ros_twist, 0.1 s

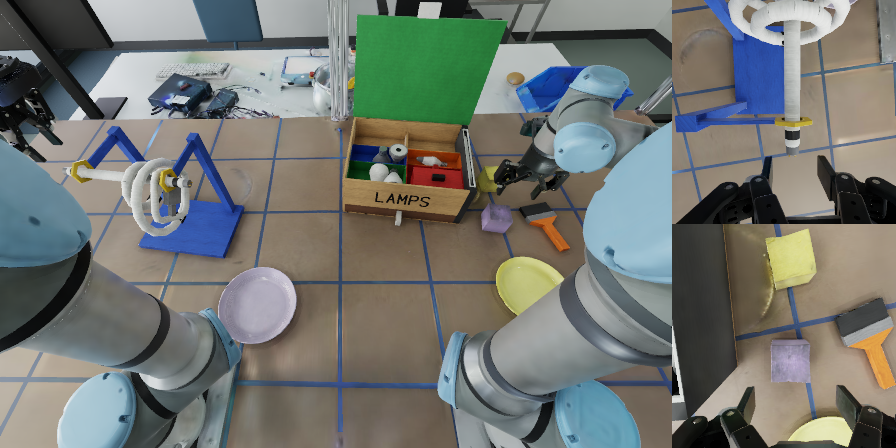R 494 -450 143, 1 0 -100, -19 -98 0, 80. L 449 594 353, 0 0 -100, -99 14 0, 46. Camera 1 -5 750, 55 3 -83, 1 -100 -2

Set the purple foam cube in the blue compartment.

right_twist: {linear: {x: 0.003, y: -0.001, z: -0.062}, angular: {x: 0.00, y: 0.00, z: 0.00}}
right_gripper: {position: 0.080}
left_twist: {linear: {x: 0.000, y: 0.000, z: 0.000}, angular: {x: 0.00, y: 0.00, z: 0.00}}
left_gripper: {position: 0.046}
